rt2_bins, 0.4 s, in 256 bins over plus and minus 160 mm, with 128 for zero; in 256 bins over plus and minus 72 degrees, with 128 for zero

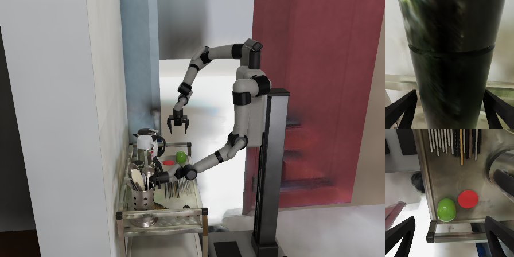R 374 -95 247, 0 0 -100, 100 -9 0, 76. L 585 255 135, 99 9 -7, 9 -100 0, 73. Camera 511 1793 957, -11 -93 -34, -99 11 0

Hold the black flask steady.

0 136 155 151 128 128 123 36 128 128 128 128 128 128 165
